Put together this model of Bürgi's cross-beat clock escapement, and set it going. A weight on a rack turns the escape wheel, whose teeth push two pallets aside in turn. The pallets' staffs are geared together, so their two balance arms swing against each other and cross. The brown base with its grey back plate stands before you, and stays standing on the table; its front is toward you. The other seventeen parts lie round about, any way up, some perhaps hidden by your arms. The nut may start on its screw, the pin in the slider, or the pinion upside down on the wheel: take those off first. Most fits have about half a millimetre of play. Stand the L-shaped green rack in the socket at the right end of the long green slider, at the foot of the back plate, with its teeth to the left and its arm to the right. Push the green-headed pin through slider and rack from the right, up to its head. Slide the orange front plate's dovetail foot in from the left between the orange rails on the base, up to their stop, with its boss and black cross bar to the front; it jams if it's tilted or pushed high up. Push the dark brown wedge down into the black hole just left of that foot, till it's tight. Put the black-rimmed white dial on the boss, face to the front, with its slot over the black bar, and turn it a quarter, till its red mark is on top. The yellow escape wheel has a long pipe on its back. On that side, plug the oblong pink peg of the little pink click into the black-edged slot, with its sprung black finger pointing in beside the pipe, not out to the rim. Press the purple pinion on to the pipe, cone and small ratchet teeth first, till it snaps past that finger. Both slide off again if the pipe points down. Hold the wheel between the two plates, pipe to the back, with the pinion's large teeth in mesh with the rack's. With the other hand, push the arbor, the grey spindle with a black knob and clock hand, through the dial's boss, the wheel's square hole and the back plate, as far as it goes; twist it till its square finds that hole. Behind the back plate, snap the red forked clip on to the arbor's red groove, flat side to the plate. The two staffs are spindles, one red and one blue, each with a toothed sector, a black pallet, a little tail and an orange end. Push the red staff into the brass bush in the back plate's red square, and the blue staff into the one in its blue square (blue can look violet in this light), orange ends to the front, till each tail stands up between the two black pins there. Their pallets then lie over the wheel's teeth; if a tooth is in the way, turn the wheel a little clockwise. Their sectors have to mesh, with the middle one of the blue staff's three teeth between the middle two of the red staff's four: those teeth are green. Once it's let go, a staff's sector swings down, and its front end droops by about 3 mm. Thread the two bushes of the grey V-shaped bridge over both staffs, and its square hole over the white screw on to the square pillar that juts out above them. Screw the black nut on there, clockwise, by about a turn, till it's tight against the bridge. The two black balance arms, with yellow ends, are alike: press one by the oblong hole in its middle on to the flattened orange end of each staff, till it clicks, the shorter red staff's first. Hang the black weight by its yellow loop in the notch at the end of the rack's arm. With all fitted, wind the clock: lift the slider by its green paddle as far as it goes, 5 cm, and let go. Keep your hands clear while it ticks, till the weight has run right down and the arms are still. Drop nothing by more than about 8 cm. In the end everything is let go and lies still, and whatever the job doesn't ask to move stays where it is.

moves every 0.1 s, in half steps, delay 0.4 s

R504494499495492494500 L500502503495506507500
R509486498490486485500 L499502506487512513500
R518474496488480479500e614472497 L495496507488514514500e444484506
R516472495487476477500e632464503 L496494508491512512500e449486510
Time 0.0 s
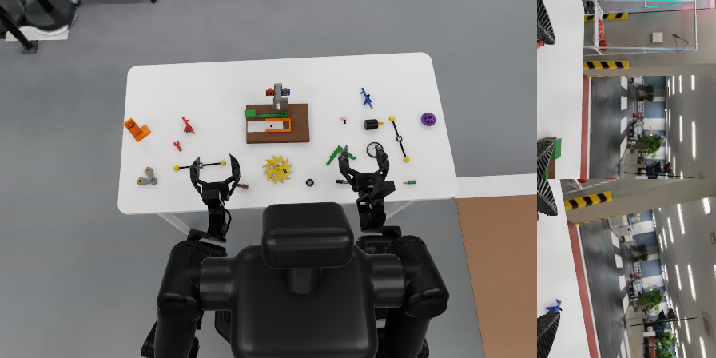C572 R569770370494500600599516506095e577750220 L453775363491503600600500509095e437749218

R513470494485472471500 L497498505490512510500
R515470493485474474500 L497494505490512510500
R519468495487476474500 L494494505490512513500
R521472494485476474500 L494494505490512513500
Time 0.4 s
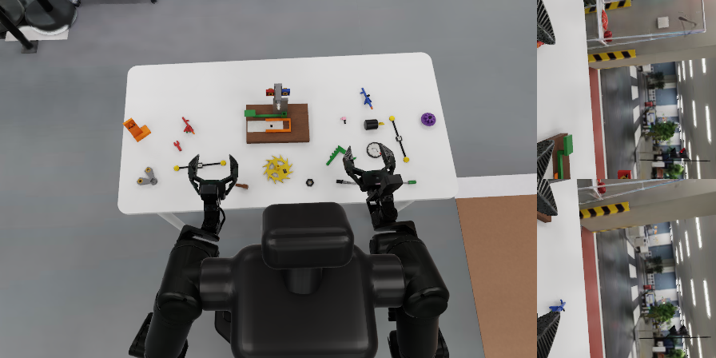C572 R572767369482511598598505518095e590747220 L452776365499512599600509500095e430747219

R521472494485476474500 L492492503490512513500
R520468497486478473500 L492492503489512511500
R522472495486478473500 L492492503490512510500
R522468495486476473500 L491490505491512512500
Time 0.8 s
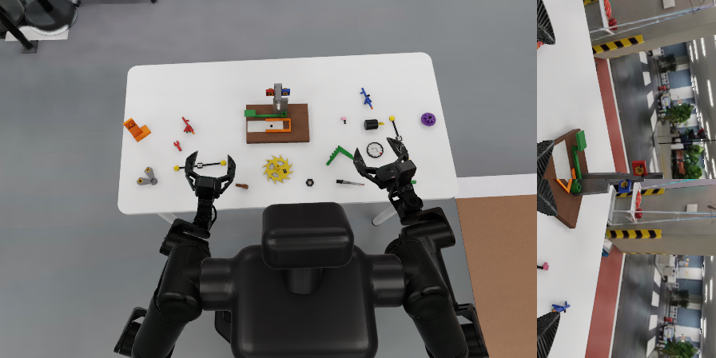C572 R575763367468528591593492536095e609739224 L452776366507520598598517490095e422744221

R526470497486478473500 L490490503490512513500
R524470499486478473500 L490486503491510512500
R525472496486478473500 L491484505493510511500
R528470496486478473500 L490488503491512512500
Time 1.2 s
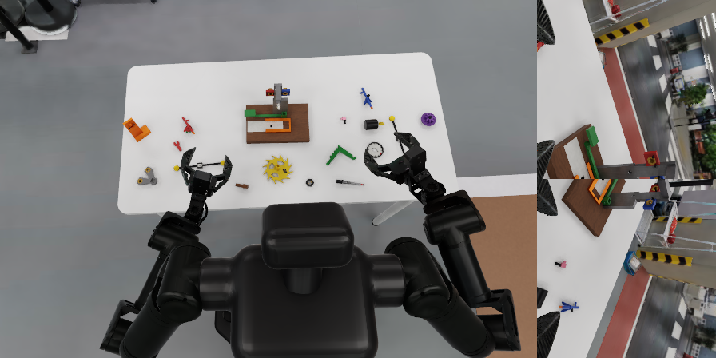C572 R579759365460545580583482552095e623730231 L450775366514529595595524479095e415741223

R529474495486478473500 L487486503491512512500
R530476496486478473500 L487484503491512512500
R532480495485480471500 L487484503490512513500
R533480494485480471500 L487482503490512513500
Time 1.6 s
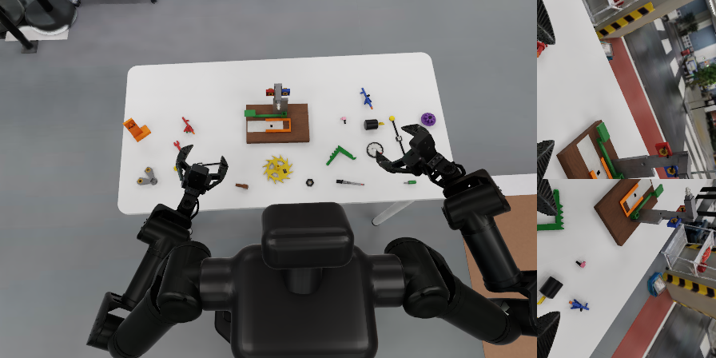C572 R584754363458561567569474568095e634718241 L448774366519538591590530469095e408737227

R533480494486478470500 L487480503491512512500
R535482493486480470500 L484482502491512512500
R534482491486480473500 L483482501491512512500
R534482491486480473500 L482480499491512512500
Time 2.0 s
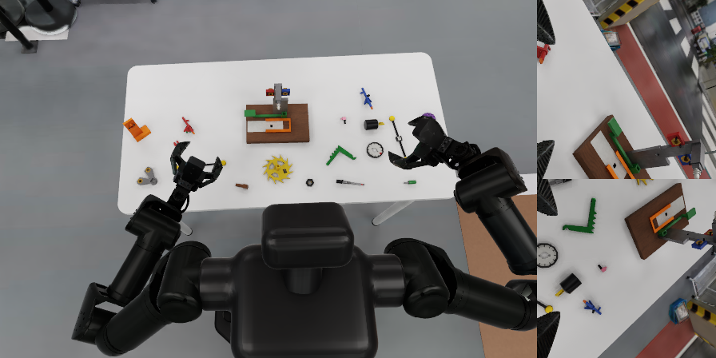C572 R590750361461576552552471580095e641705250 L446773366523547585584534458095e401732231

R537484492488478471500 L482480499491510512500
R535484490488478471500 L482480499491510512500
R531488491490482477500 L483480501491512512500
R525490493492484481500 L480480500491512512500
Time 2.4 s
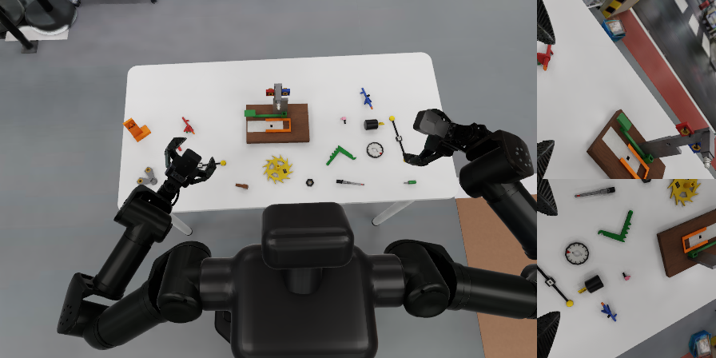C572 R597746359471588538533471590095e644695257 L443770365526555579577537448095e395727236

R515494496494492489500 L479480499490510513500
R504498502 L476482499490510513500
L478478497491512512500
L473480495490512513500
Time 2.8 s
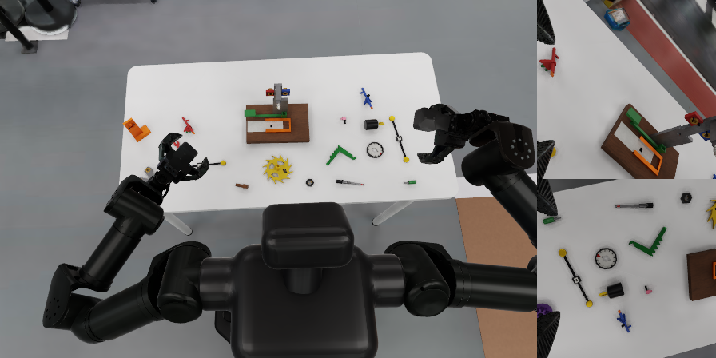C572 R604744357483594528515474596095e644690261 L440767364528563572569539439095e390720241

L471480495490510513500
L471478495490510513500
L472480494490510513500
L472478497490510513500
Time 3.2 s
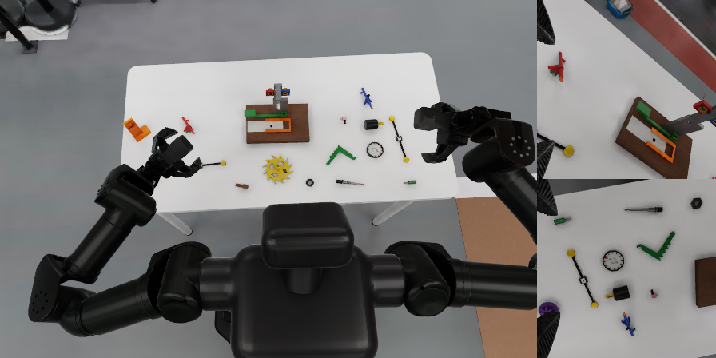C572 R605743357484595527514475596095e644689262 L436763363528571564559539430095e386713245

L472478494489512511500
L471478495491510512500
L461470490488514514500
L455462485484518518500
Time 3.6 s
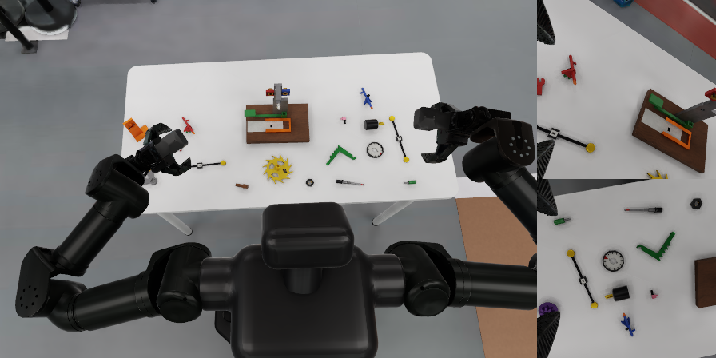C572 R605743357484595527513475596095e644689262 L431759361527579556550538422095e383706249

L443452486482518522500
L442450485482520522500
L447454488485518520500
L454462487487514516500
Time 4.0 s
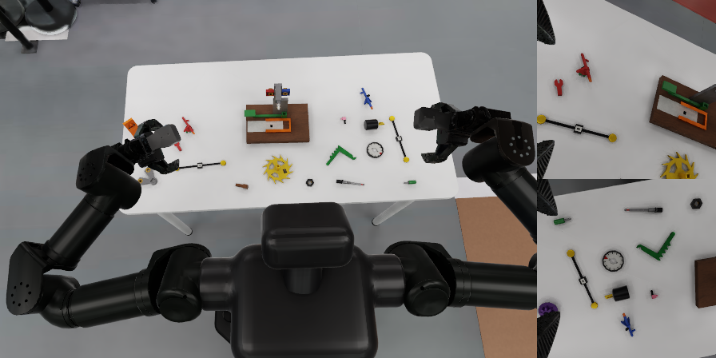C572 R605743357484595527513475596095e644689262 L423753358523587544536534413095e382700252

L475478494493508508500
L491492502
hold
hold
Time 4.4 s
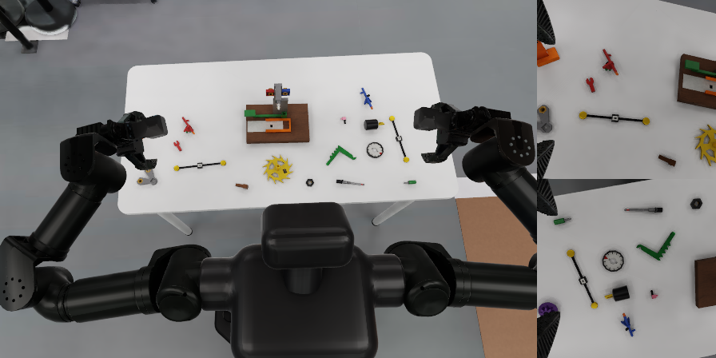C572 R605743357484595527513475596095e644689262 L413744354516594529519526405095e381695254

hold
R478514482502506509460 L514508504507498492500
R459526464504512518460 L529516508515498483500
R471522469501508512460 L522512503509500488500
R470526478500508513460 L520510502507500489500
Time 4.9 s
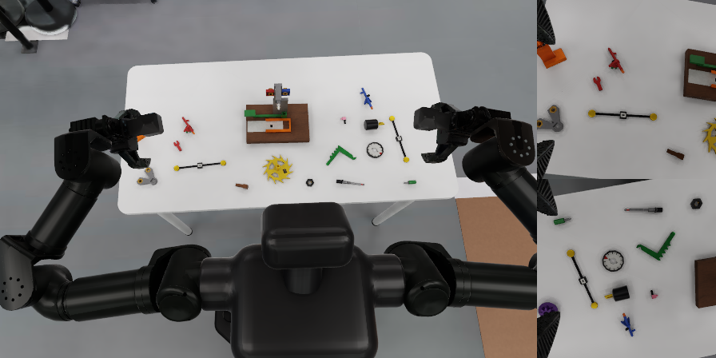C572 R605743357484595527513475596095e644690261 L412743354515595529518526405095e381695254

R457536475501512517471 L527510509512500486500
R451544467500514520481 L532518505510498484500
R456542476501514517492 L532516508510498484500
R462542484498512514500 L535518508510498484500
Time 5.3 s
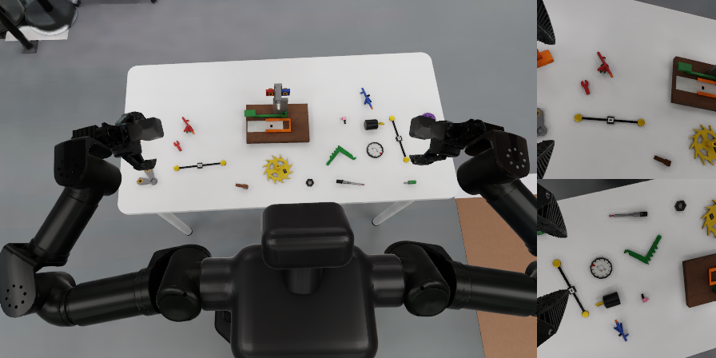C572 R598748352477592530523475594048e644694256 L416745356523590537522532408095e381698251

R461548493498514514500 L544526514511498479500
R459556499498516514500 L555534518511498476500
R470542498497510510500 L536528513506496482500
R475542507496508508500 L536526513505498483500
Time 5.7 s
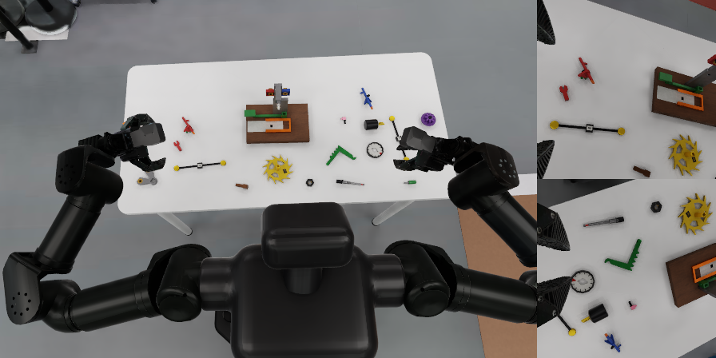C572 R589757348469589533535478591030e643699253 L422749358532584544527537411095e383703247

R474552518496512508500 L541528523505496481500
R470560521495512509500 L546538523503496478500
R481538515497508505500 L531526514502498486500
R488538520495506504500 L530528515499500488500
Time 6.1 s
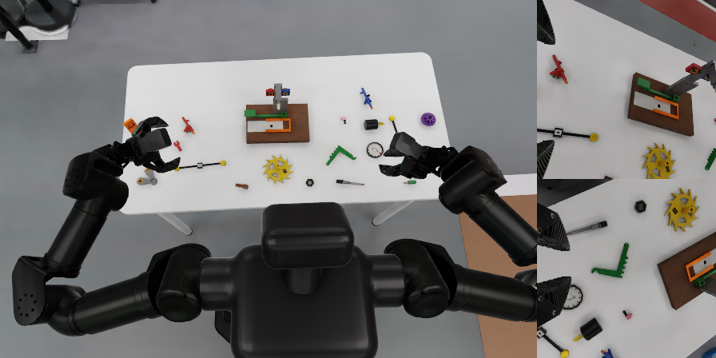C572 R582767349464586536545483587030e643701255 L431754362543575551534539414095e384707246

R484544528495508504500 L541532526500500484500
R503532523496506498500 L522526515498500491500
R486528534498506504500 L523528513495500491500
R481524528499506506500 L524516517500498490500
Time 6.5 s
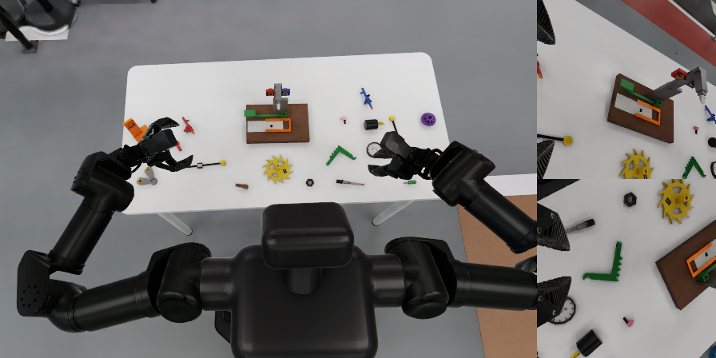C572 R575777352461585535552489585030e643701263 L439760366551568553540535416095e383707249

R474534528496506508500 L524526514497500492500
R487522523 L520520515497502492500
R481532525497506505500 L517528522495500494500
R483546536495508504500 L536534530493500488500
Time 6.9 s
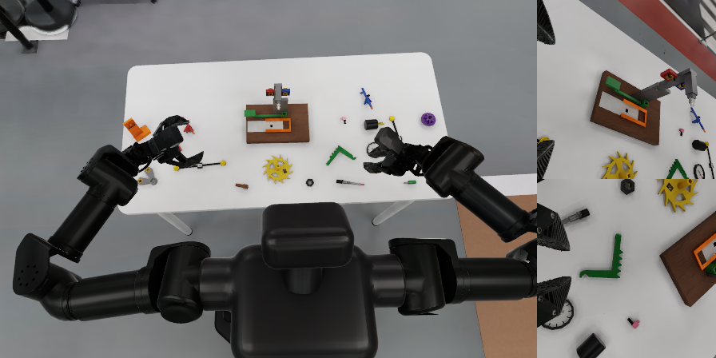C572 R575785356462586534557492582030e640706269 L445765370556564552544531416095e382704256

R480538526494504505500 L534520524496502488500
R481524525497502505500 L529520531495502491500
R489528529497504502500 L536534536490504490500
R485534527495504504500 L545540538487506487500
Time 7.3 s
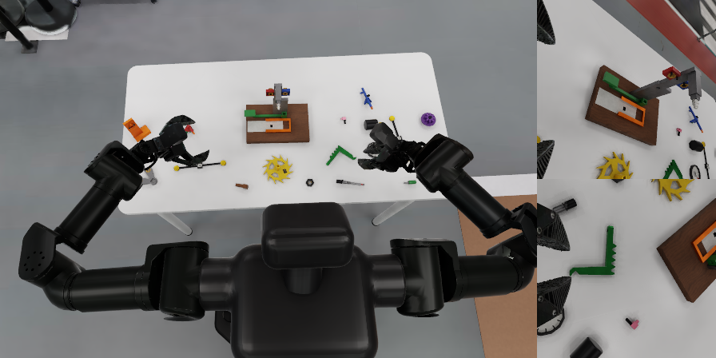C572 R574793362462586534561495579030e636715272 L451772373561563549544524414095e385709262

R488518517 L538536542489506489500
R492504506 L532534538488508491500
R497500502 L526528533489506493500
L522520528492504493500
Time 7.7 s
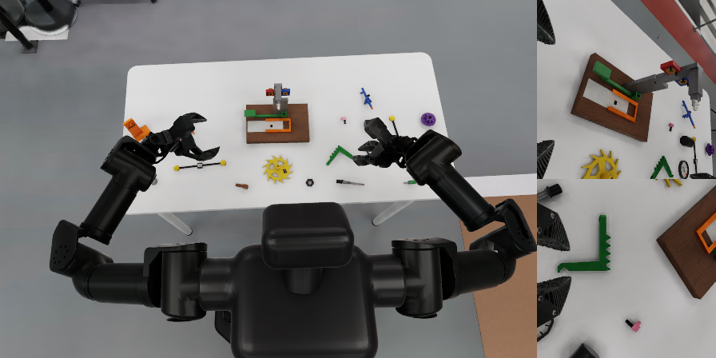C572 R571799367461586532563500578030e632722276 L458778379567561542543515411095e392723270

L515514519496504495500
L512512516495504497500
L511512514495504497500
L513508513
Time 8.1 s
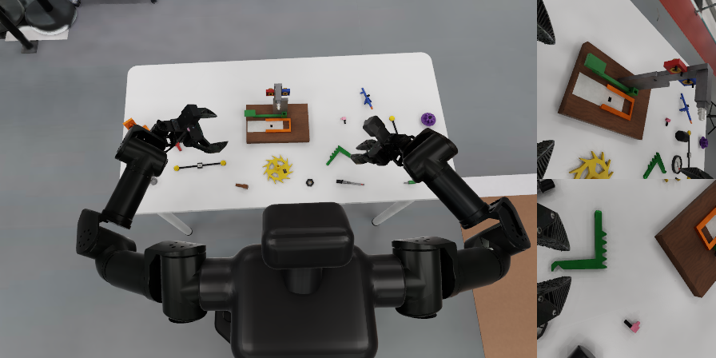C572 R571800368461586532563500578030e630723278 L464785385572560534539505408095e400731279

L510510510497502500500
L510508510496504498500
L510506510
L509508511496502498500
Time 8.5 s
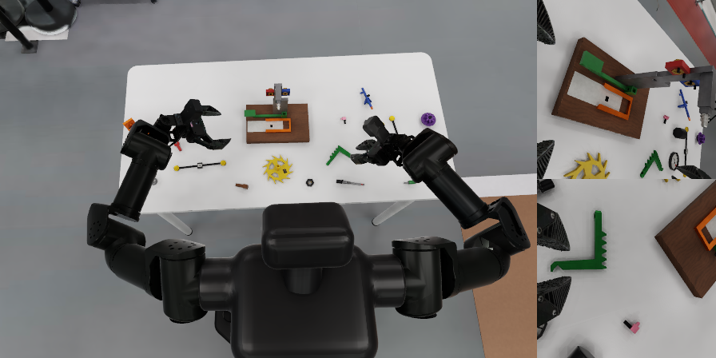C572 R571800368461586532563500578030e630724278 L465787388574559531537502407095e404733284

L508506507
L504500505
hold
hold
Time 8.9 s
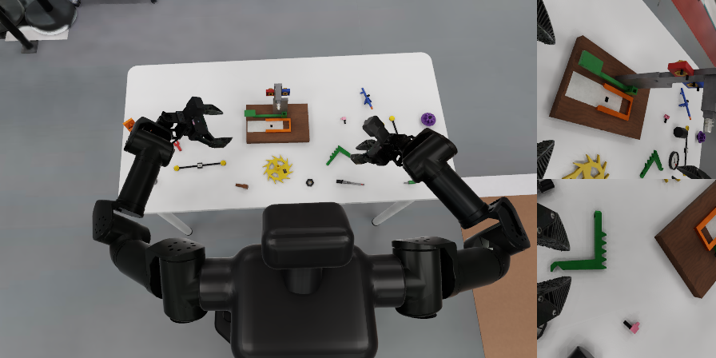C572 R571800368461586532563500578030e630724278 L467789389576559527535499406095e406733287

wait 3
R491520507
R484536515497500500500
R479536512
R483526514
R486522508
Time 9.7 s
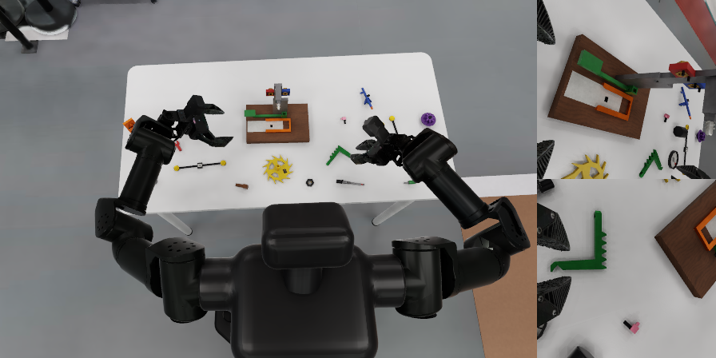C572 R570801369461586532563499578030e629725279 L467789390576559527535498406095e407733288

R489520506
R492516506
R492514506
R494510505498500501500
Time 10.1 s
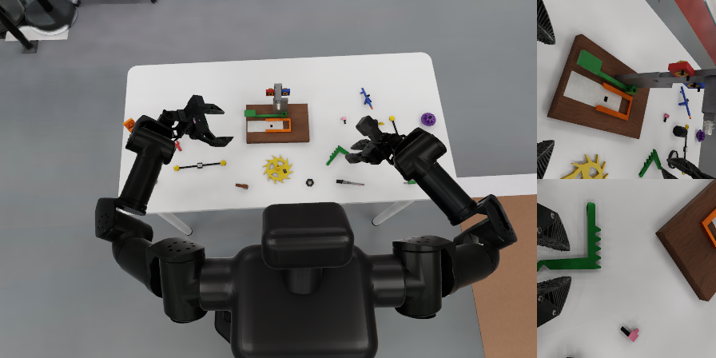C572 R567807371461587531563501578030e626728281 L468789390576559527535498406095e407733288

R494510502
R495512504
R494514505
R497508502
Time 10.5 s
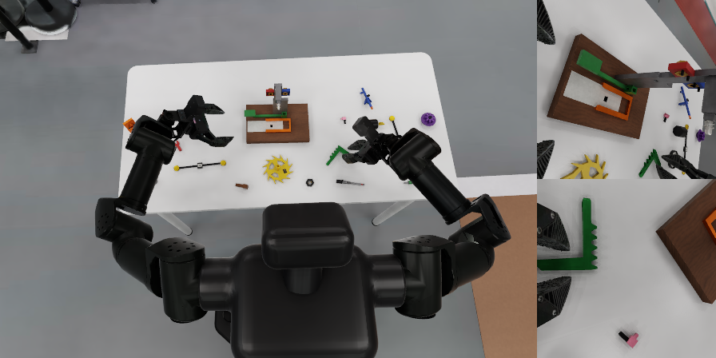C572 R565810372460587530562502578030e624730283 L468789390576559527535498406095e407733288

R499506496
R501506494
R501506494
R501506494
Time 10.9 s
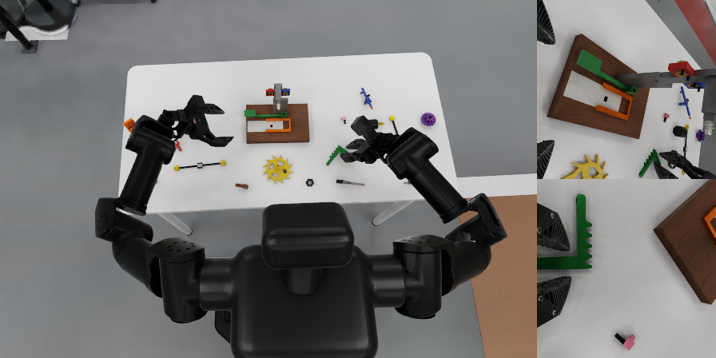C572 R565811374460586531562501578030e623731283 L468789390576559527535498406095e407733288

R501506494
R501506494
R501506494
R501506494
R501506494
R501506494
R501506494
R501506494
R501506494498500501471
R501506494498500501471
R501508492497500500480
R500506490497500500487
R500504490497500500487
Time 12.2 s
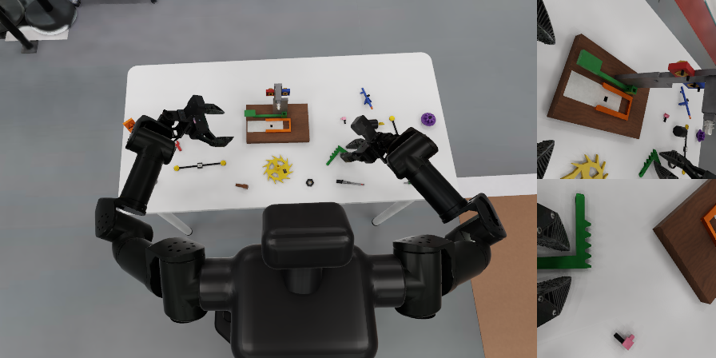C572 R565811375460586531563501578021e623731284 L468789390576559527535498406095e407733288

R500504490497500500487
R501506492
R501506492
R501504492
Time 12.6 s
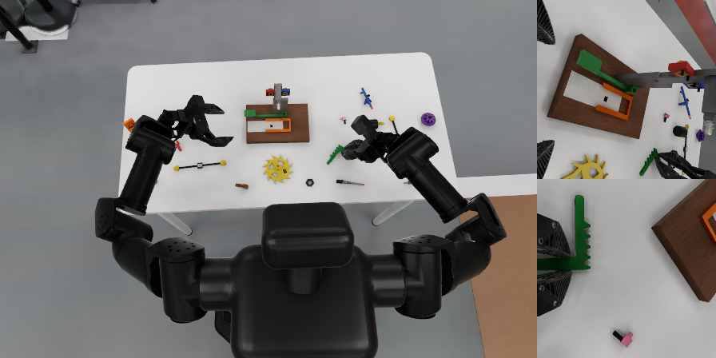C572 R565811375460586531563501578015e623731283 L468789390576559527535498406095e407733288

R501504492
R502506493
R501504494
R501504494
R501504494
R501504494
R501504494
R501504494
R501504494
R501504494
R501484494
R501462494
R498446507506498498490
R492434522513498497490
R485450522518496496490
R481468525521494494490
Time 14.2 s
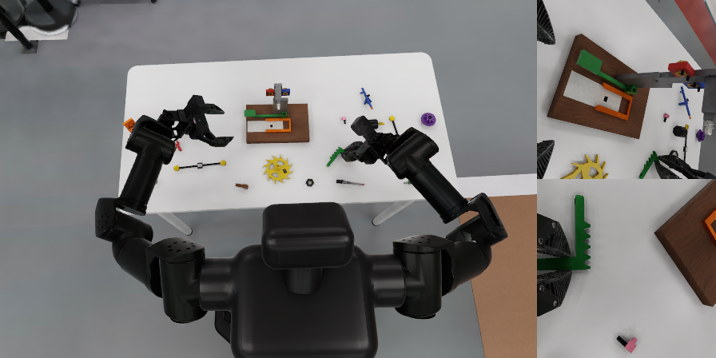C572 R565810372460587529563503578015e623730283 L468789390576559527535498406095e407733288

R478480520522494493490
R474480518522492493490
R471480518521492494490
R472478519522494495490
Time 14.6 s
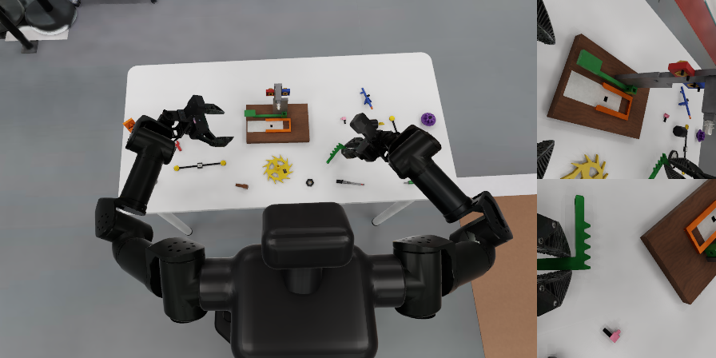C572 R563802374463586535561494579015e625729283 L468789390576559527535498406095e407733288

R471478518522494495490
R471480515521492494490
R471478518522492493490
R469478519523492494490
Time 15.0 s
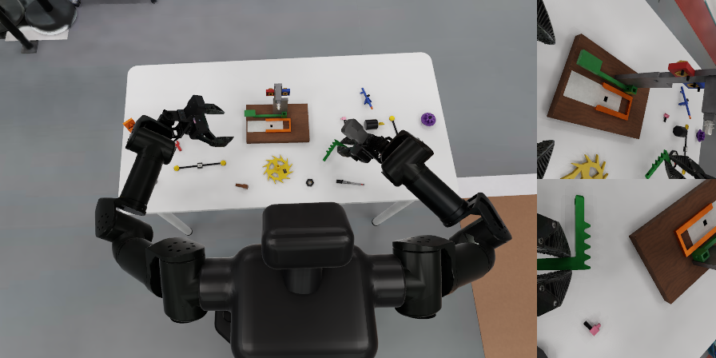C572 R558799377466582546557479580015e624730281 L468789390576559527535498406095e407733288

R468478518522492495490
R470480516521492494490
R469478519522492493490
R469476519523492494490
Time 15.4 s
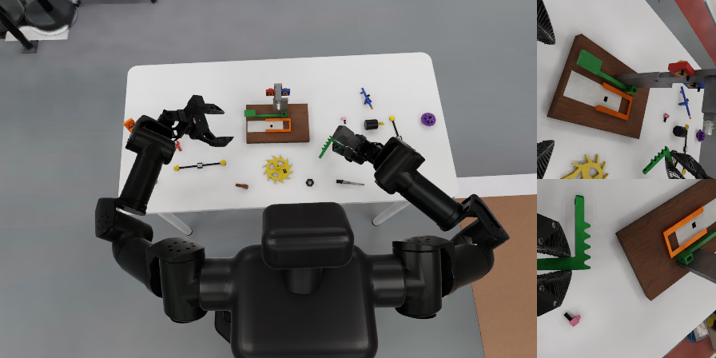C572 R554797379468577556551465578015e624731280 L468789390576559527535498406095e407733288

R469474519523492494490
R470476516523494494490
R468476518522492495490
R467476516521492494490
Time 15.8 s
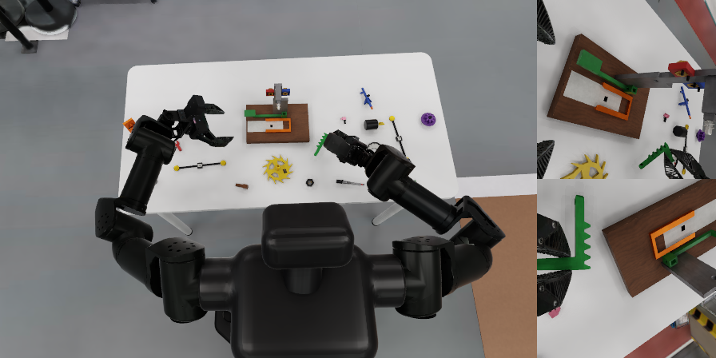C572 R549795382469570564545451575015e622733280 L468789390576559527535498406095e407733288

R472476519521494494490
R471476518521494494490
R472476519522494495490
R471478518522492495490
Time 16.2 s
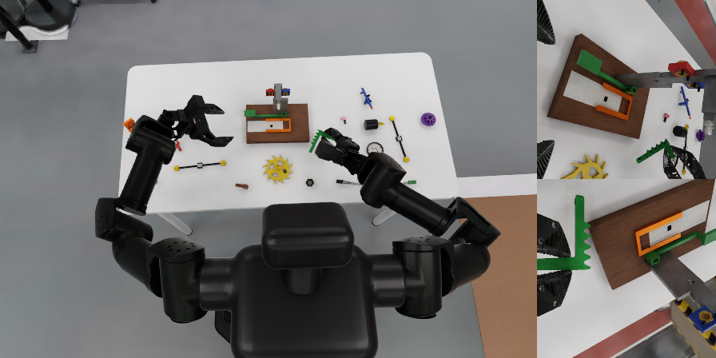C572 R544793384469562572538438569015e621734280 L468789390576559527535498406095e407733288

R474478518522492493490
R472476519522492493490
R469476519523492494490
R472476519523494494490
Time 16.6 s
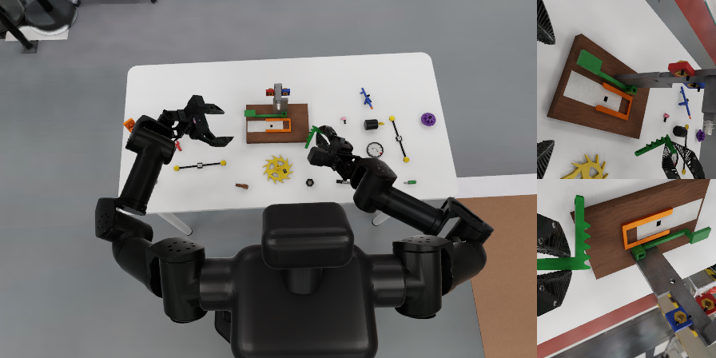C572 R539791386469553579532428561015e619736281 L468789390576559527535498406095e407733288

R472478517521494494490
R471476518521492494490
R471474518521492494490
R471476518522494493490
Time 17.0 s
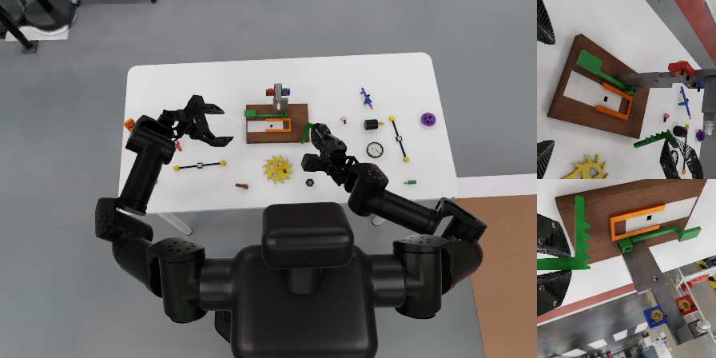C572 R534788389468543585524417551015e617737282 L468789390576559527535498406095e407733288

R471476518523494494490
R470478516522492495490
R474476518521492494490
R474476518521494494490
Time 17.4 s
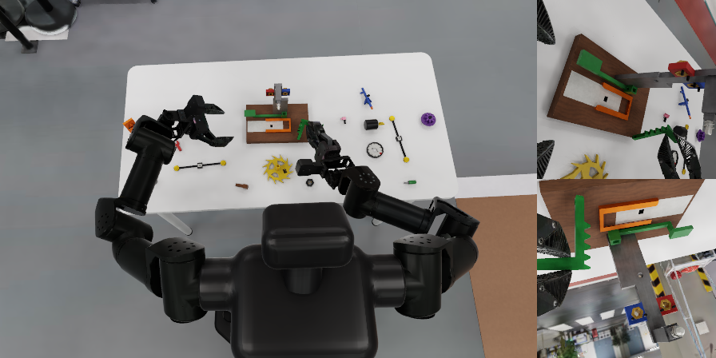C572 R530786391466533588517410540015e614739284 L468789390576559527535498406095e407733288

R471474518521494494490
R468476515521492494490
R470474516523492494490
R471476518522492493490
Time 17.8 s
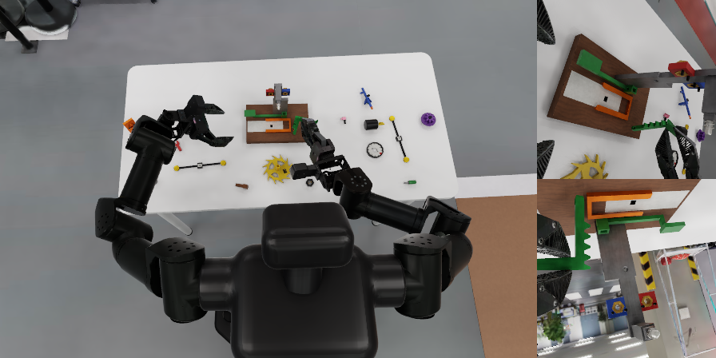C572 R525783394464522591511404528015e611741286 L468789390576559527535498406095e407733288

R472476517521492494490
R472474517522494495490
R476480521519494495490
R475482527516494495490
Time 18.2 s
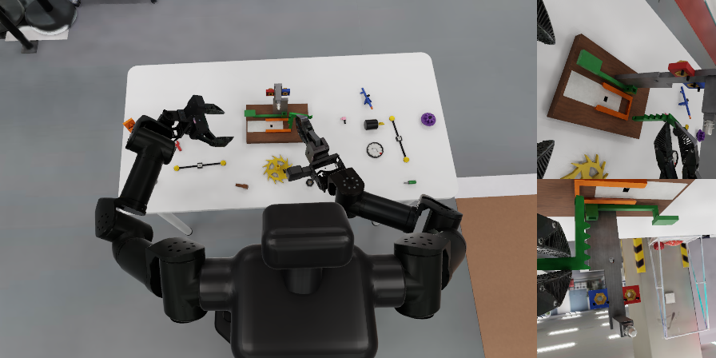C572 R520781396460512591504401514015e607742288 L468789390576559527535498406095e407733288

R486486544510496497490
R491490553
R497486538
R496482518
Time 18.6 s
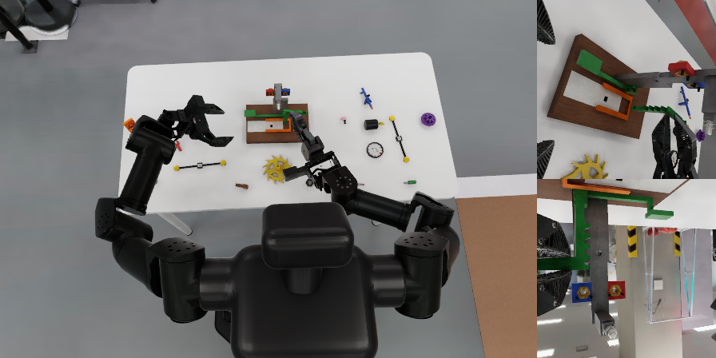C572 R516780399457502590499400502015e603743291 L468789390576559527535498406095e407733288

R495484507
R497484505
R497484505
R497486505
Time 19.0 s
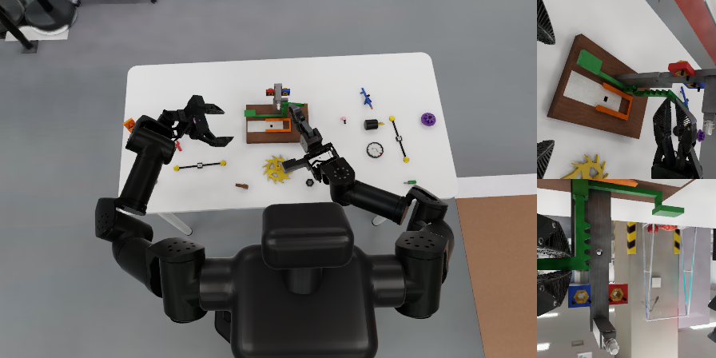C572 R515780405456502590499400502015e600743294 L468789390576559527535498406095e407733288

R497488505
R497494502
R498496501
hold
hold
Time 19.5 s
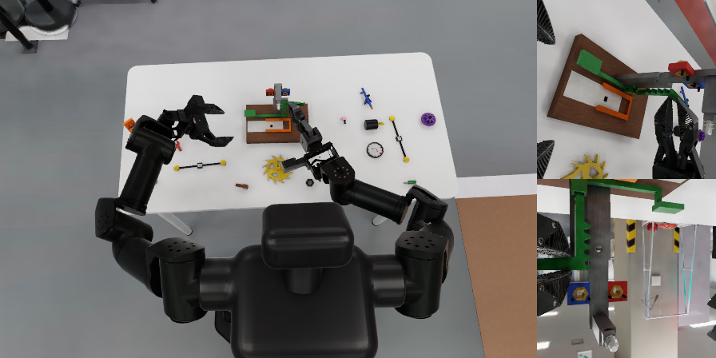C572 R514779405456501590499400501015e600743295 L468789390576559527535498406095e407733288

R501502504500494497490
R500504510498486494490
R509506511499492496490
R512506509
R502510499
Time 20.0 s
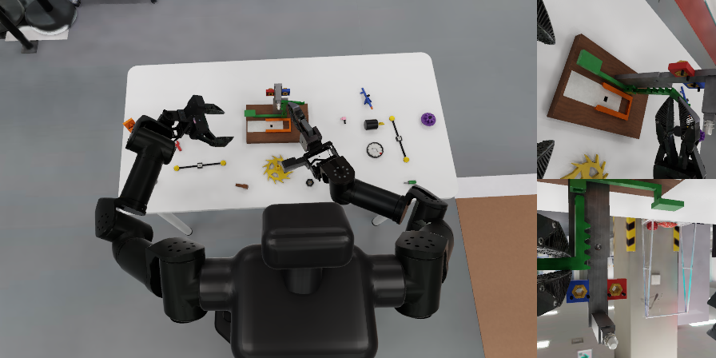C572 R513778405453501588499400500015e600742295 L468789390576559527535498406095e407733288

R500508497
R500508497
R502510499
R500510497
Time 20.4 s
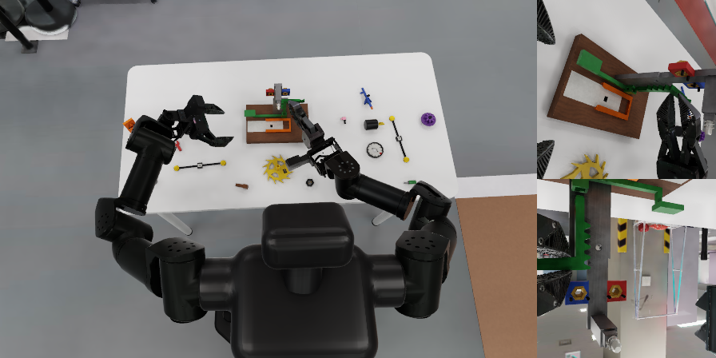C572 R514779407450502587497400500015e601740296 L468789390576559527535498406095e407733288

R500510497
R499508498
R499508498
R500508497
